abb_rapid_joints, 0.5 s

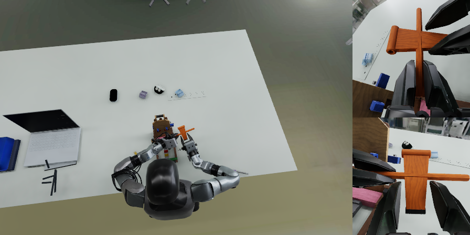R joints -28 -60 61 -21 41 -18 -39, 298 -103 104, 94 32 -14, 33 -94 7, 35. L joints -55 42 -59 -16 -22 24 -4, 308 -58 103, 51 -78 -37, -81 -28 -52, 9. Camera 24 -35 1083, 38 -3 -93, -7 -100 0
T_ROB_R: MoveAbsJ [-27.7,-59.8,60.9,-21.2,41.4,-17.9,-39.0], vmax, fine, tool0;
T_ROB_R: g_MoveTo 35.3;
T_ROB_L: MoveAbsJ [-55.0,42.4,-59.1,-16.2,-21.6,23.9,-4.0], vmax, fine, tool0;
T_ROB_L: g_MoveTo 8.8;

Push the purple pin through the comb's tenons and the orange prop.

T_ROB_R: MoveAbsJ [-23.4,-63.6,62.0,-25.5,38.9,-19.6,-40.8], vmax, fine, tool0;
T_ROB_R: g_MoveTo 36.4;
T_ROB_L: MoveAbsJ [-54.9,42.4,-58.4,-16.0,-21.4,24.0,-2.9], vmax, fine, tool0;
T_ROB_L: g_MoveTo 0.0;
